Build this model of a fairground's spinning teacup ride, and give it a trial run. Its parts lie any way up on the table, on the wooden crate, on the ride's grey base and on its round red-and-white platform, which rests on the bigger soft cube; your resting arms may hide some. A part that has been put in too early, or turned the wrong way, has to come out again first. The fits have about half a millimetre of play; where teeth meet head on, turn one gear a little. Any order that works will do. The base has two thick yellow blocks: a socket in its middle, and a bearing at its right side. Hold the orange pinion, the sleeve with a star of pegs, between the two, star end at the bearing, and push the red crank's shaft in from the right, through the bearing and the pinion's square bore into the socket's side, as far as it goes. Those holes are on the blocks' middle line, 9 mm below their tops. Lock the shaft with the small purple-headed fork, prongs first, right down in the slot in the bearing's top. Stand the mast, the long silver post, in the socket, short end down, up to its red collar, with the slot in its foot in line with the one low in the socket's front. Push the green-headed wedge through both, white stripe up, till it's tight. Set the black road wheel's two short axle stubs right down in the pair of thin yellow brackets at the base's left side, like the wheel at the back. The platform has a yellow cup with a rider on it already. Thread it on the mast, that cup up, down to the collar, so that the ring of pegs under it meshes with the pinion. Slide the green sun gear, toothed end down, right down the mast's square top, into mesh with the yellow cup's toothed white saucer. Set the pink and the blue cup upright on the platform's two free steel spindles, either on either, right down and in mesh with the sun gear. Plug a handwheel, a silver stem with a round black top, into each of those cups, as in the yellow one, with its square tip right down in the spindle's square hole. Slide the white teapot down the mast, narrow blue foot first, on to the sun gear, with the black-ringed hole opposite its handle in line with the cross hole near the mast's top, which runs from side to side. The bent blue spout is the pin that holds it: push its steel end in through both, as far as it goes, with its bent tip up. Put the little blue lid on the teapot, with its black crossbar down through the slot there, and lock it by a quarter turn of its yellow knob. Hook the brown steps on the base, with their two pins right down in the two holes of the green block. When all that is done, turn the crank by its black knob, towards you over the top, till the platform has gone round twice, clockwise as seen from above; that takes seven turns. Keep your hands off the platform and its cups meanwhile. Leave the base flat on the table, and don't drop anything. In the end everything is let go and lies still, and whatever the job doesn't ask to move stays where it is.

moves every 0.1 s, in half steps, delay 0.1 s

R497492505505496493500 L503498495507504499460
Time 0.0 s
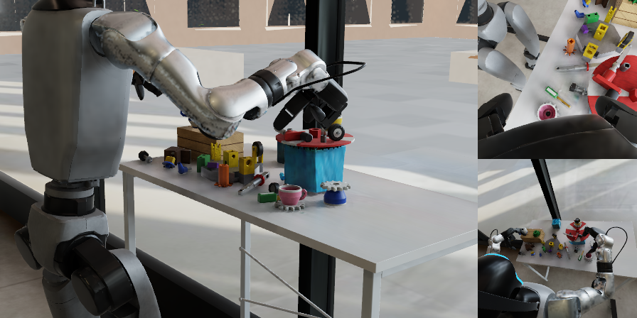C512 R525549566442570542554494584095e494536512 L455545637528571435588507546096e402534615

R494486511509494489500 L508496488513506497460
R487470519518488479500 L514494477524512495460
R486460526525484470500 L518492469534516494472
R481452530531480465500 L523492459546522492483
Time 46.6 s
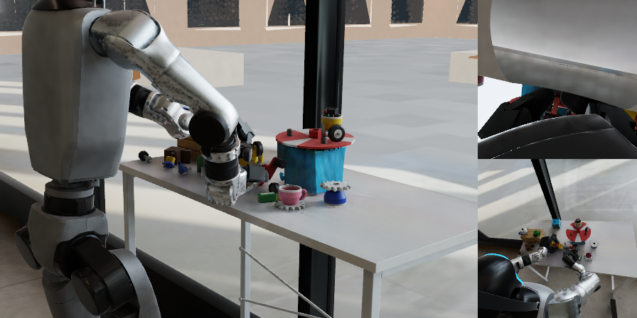C512 R514580584582530548445520581006e491542527 L496577606550581470581469550019e430537607

R489498509
R491498508500494500498
R491498508500494500498
R492498507
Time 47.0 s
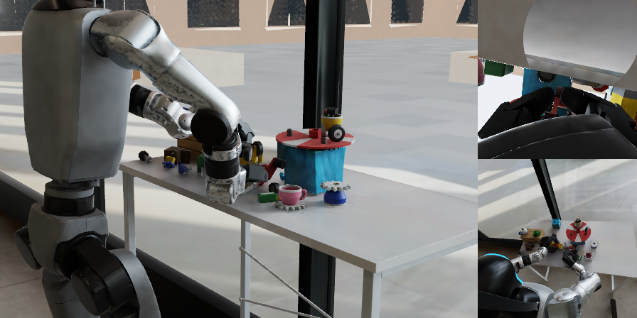C512 R513580584582531548445520581006e491542527 L496577606550581470581469550019e430537607

R495498504
R495498504
R497498503
R497498503
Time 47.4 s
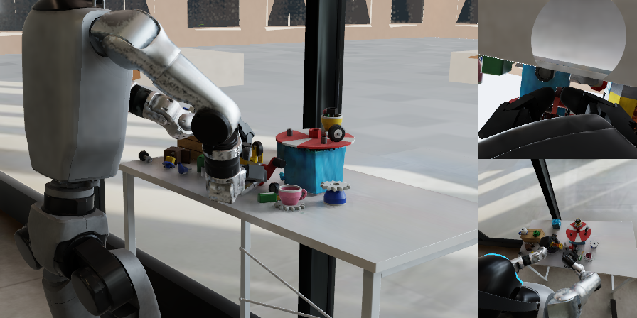C512 R513580584582531548445520581006e491541527 L496577606550581470581469550019e430537607

hold
hold
hold
R498500501
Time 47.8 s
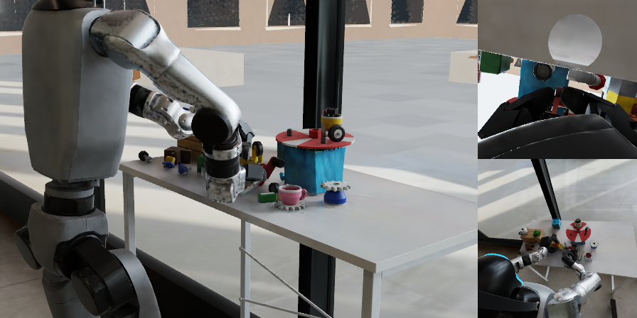C512 R513580584581531549444520580006e492541527 L496577606550581470581469550019e430537607

R496500501
R495500504
R494500505
R495500507
R495500507
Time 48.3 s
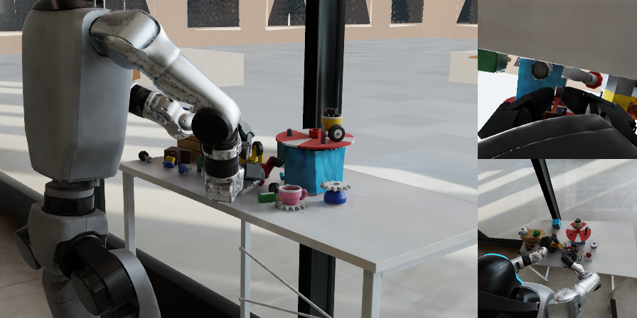C512 R512580585581531549444520580006e491541528 L496577606550581470581469550019e430537607

R495500510
R493502514
R500500500
R500500500
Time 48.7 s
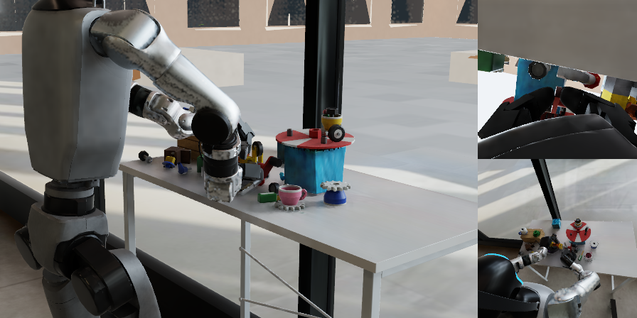C512 R512580586582531549444520581006e491541528 L496577606550581470581469550019e430537607

hold
hold
hold
hold
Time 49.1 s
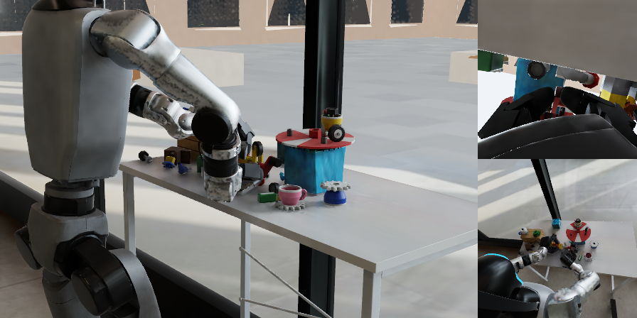C512 R511580586581531549444520580006e491541528 L496577606550581470581469550019e430537607

R497500503
R494500505
R495502504503500497498
R497502503505500493498
R500502503505500490498
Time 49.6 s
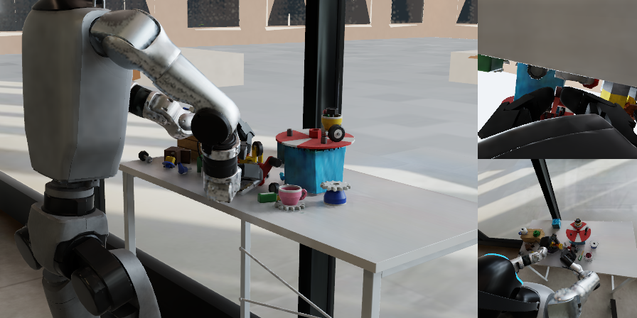C512 R511580586582530548445520581006e491542529 L496577606550581470581469550019e430537607

R501502504503498495498
R501498504497498505498
R501496504492500515498
R495496504490500522498
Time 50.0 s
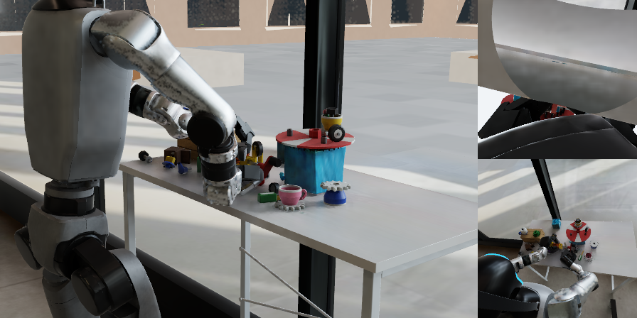C512 R512580586582529549445521581006e490542529 L496577606550581470581469550019e430537607

R491494502490500522498
R491498502496500511498
R490502501503498500498
R494504500511500485498
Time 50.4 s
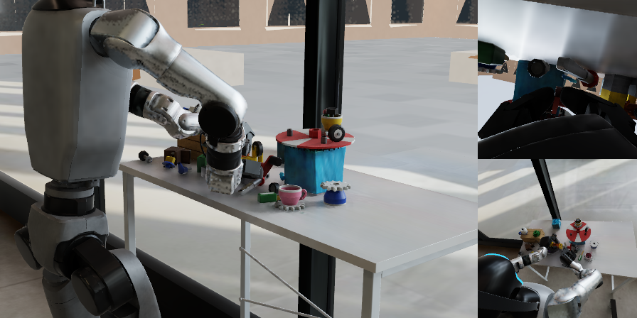C512 R511580586580538547444520580006e493539528 L496577606550581470581469550019e430537607

R496506501513498475498
R501504502511498477498
R505504503507498483498
R505500503497498500498
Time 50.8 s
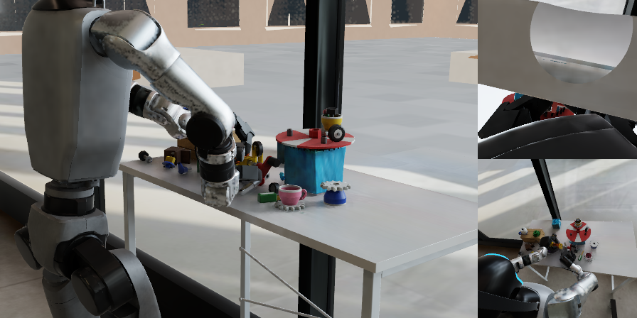C512 R511580586583524550446520581006e489543529 L496577606550581470581469550019e430537607

R503498503492500512498
R497500503492498515498
R493500501496500511498
R494500502
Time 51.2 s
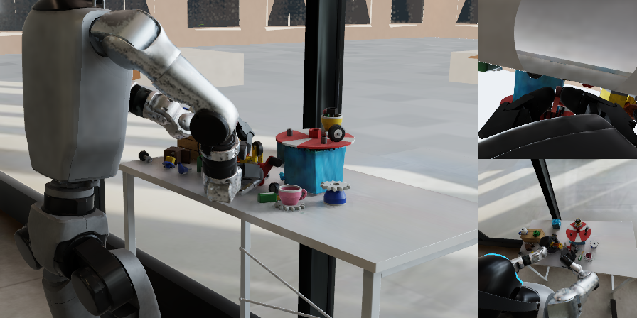C512 R511580587582530549445520581006e491542529 L496577607550581470581469550019e430537607

R496500501
R496500501
R496500501
hold
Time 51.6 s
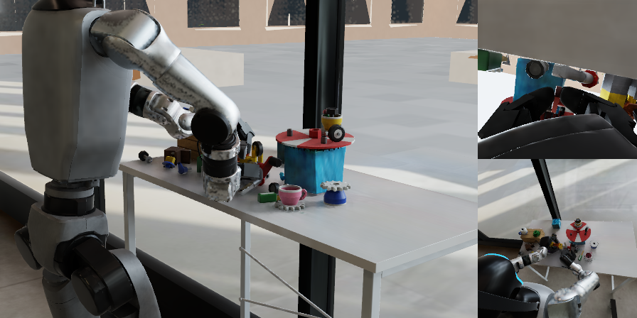C512 R511580586582531548445519581006e491542529 L496577607550581470581469550019e430537607

hold
hold
R503502497
R508502493
R509502495
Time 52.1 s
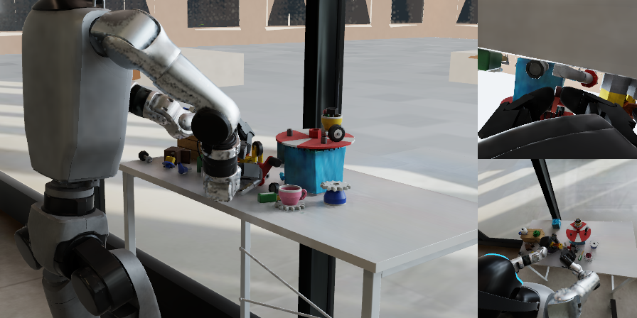C512 R511580586581531549444520580006e491541529 L496577607550581470581469550019e430537607

R509502495
R509502495
R509502495
R507502496
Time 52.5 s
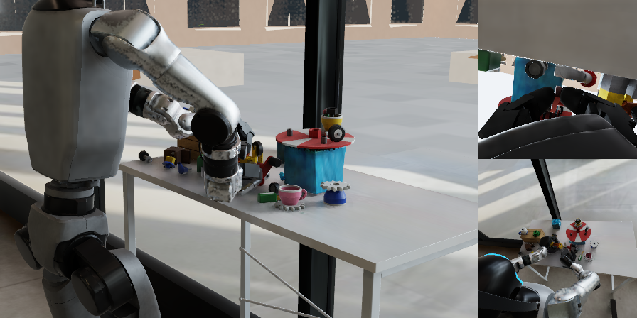C512 R511580586580531551442519579006e491542528 L496577607550581470581469550019e430537607

R507502496
R506502495
R505500496
R505500496
